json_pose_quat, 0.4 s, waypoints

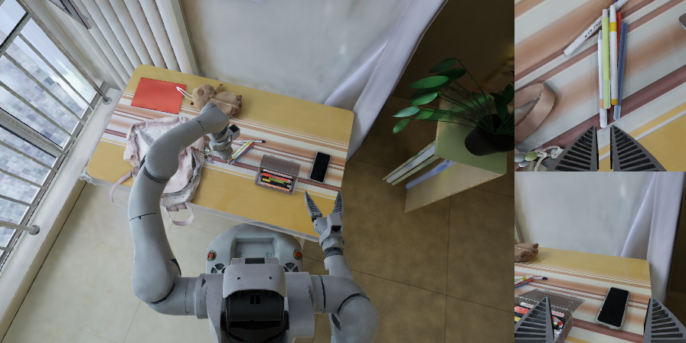R 335 -265 198, 93 -1 -38, 0 -100 1, 119. L 545 133 43, 0 0 -100, -69 -72 0, 17. Camera 52 2 1277, 33 -1 -94, -1 -100 1
{"right": {"position": [0.335, -0.265, 0.198], "rotation": [0.004, 0.830, 0.000, 0.558], "gripper": 0.119}, "left": {"position": [0.545, 0.133, 0.043], "rotation": [0.002, 0.928, -0.372, 0.001], "gripper": 0.017}}

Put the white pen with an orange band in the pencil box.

{"left": {"position": [0.548, 0.131, 0.016]}}
